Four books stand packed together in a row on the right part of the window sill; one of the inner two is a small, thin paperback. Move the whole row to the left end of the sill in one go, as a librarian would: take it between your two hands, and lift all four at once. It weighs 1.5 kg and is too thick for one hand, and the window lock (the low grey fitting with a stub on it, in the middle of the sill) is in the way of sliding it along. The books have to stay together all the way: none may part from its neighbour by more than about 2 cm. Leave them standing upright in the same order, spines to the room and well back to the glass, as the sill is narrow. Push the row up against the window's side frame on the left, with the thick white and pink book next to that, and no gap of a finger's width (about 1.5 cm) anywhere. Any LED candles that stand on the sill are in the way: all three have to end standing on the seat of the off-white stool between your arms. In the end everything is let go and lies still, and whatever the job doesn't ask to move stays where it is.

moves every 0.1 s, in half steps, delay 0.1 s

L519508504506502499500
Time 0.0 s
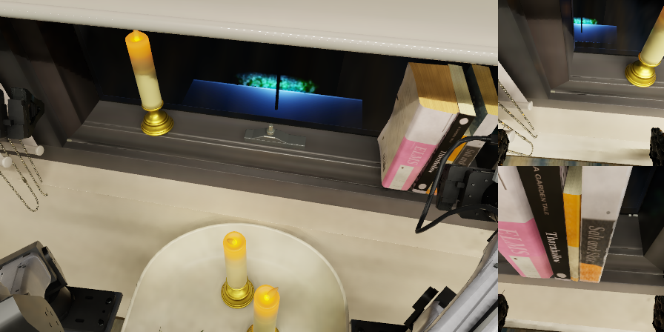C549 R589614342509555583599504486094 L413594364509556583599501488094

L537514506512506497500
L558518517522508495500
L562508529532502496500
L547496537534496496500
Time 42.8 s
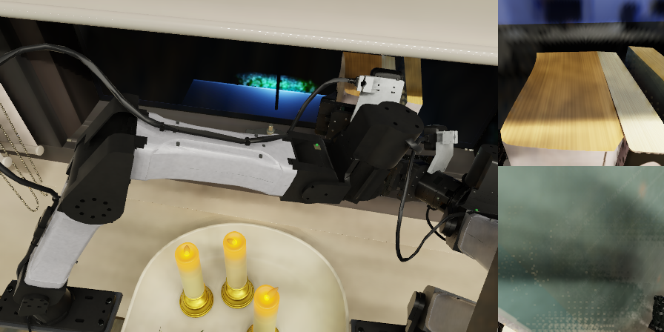C549 R564630368442520579577545545093 L551599373525510596597502475093

L508500515
L506500517
L506502513
L505502507
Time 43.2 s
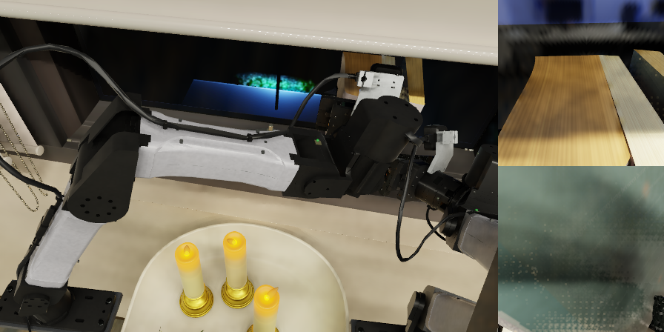C549 R564630368442520579577545545093 L552599375524510596597502475093

L504502502
hold
hold
hold
R497500504 L502500500500500500460
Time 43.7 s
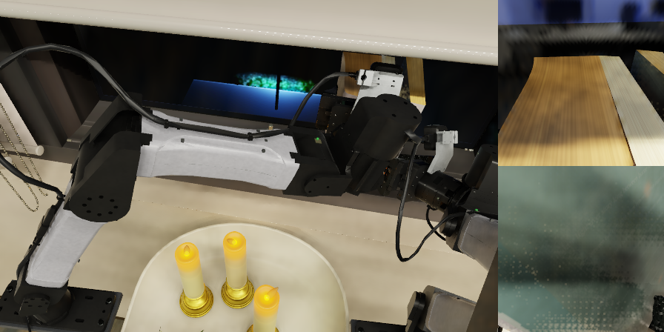C549 R564630368442520579577545545093 L552599376525510596597502475093

R493500507 L502500500500500500460
R495500509 L498500500500498500469
R497498508 L498500500500498500468
R501498508 L492472501503496490468
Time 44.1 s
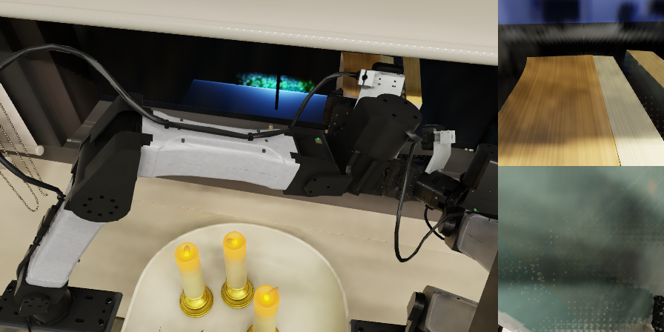C549 R563630368442521579577545545093 L553599376526510596596502474080

R501498506 L488450501504496481490
R501498506 L486432502505494475490
R501498506 L486432502505494473490
R501498506 L486432502505494475490
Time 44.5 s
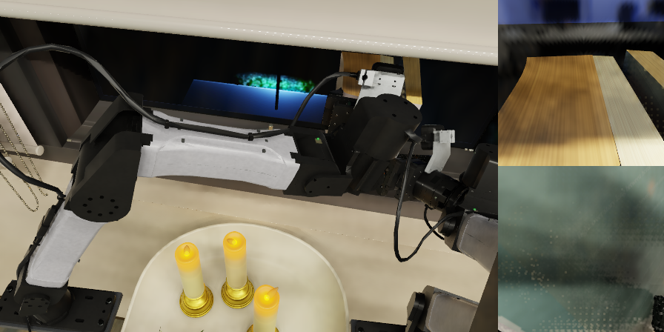C549 R563630368442521579577545545093 L553599376526510596596502474080

R500498504 L486432502505494475490
L486432502505494475490
L486432502505494475490
L486432502505494473490
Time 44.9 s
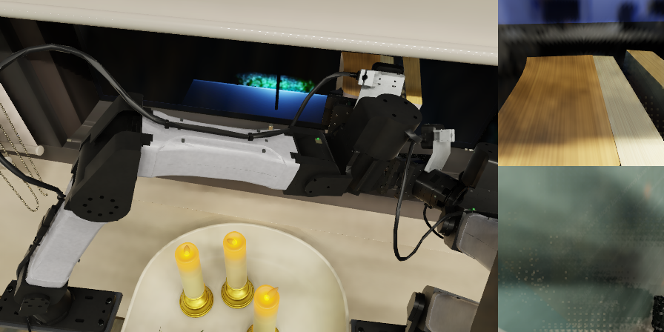C549 R563630369442521579577545545093 L553599376526510596596502474080

L486434502505494475490
L486434502505494475490
L486436502505494475490
R498496500504498500500 L494448497503498477490
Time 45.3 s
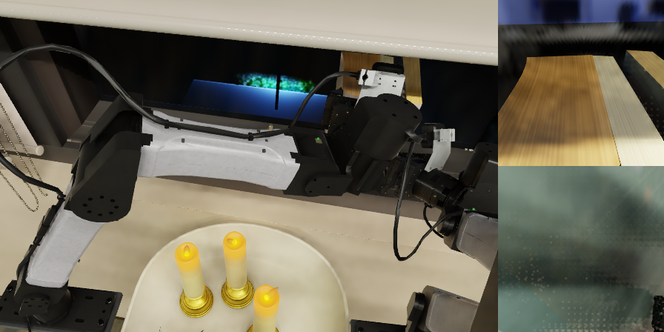C549 R563629369443520579577545545093 L553598376526510596596502474080

R496492500506496499500 L501460494502502480490
R494488499506496499500 L509474489500506484490
R492488497506494499500 L513482488498508484490
R490488497506494499500 L514486486498510486490
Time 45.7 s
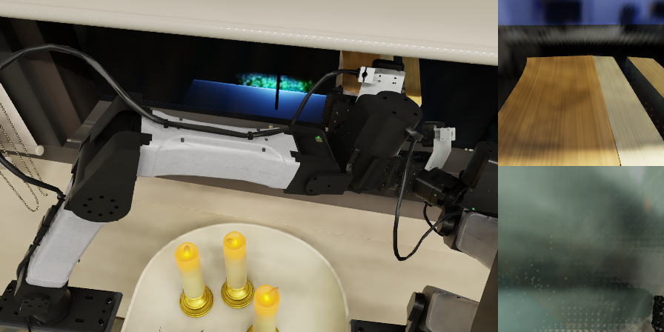C549 R563629370443519580578543546093 L553597376525509596597501475080

R488486497506494499500 L518490484496510486490
R488484497508492499500 L520496483497512488490
R487482495510492499500 L524500483497512488490
R485480496510492499500 L524504485495514491490
R485480496510492497500 L524504485495514491490
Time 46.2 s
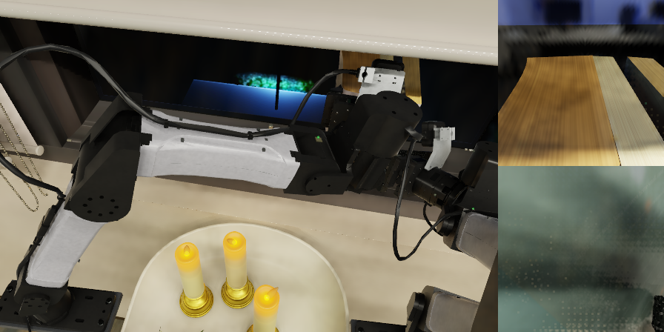C549 R563629370443519580578544545093 L553597376525509596597501475080

R485480496510492497500 L524504485495514491490
R487480495510492497500 L524504485495514491490
R487480495510492497500 L524504485495514491490
R487480495510490497500 L522504485497512490490
R487480495510490497500 L522502485497512490490
R487480495510492497500 L522502485497512490490
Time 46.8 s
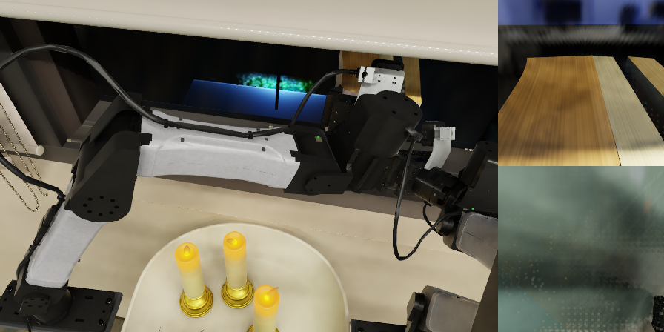C549 R563629370443519580578544545093 L553597376525509596597501475080

R487482495510492497500 L521502487497512490490
R483478494512488497500 L531500476494516485490
R479476492512486499500 L540496467493522479490
R474474489512482499500 L551492458493526473490
R470470487514480500500 L560488448492532467490
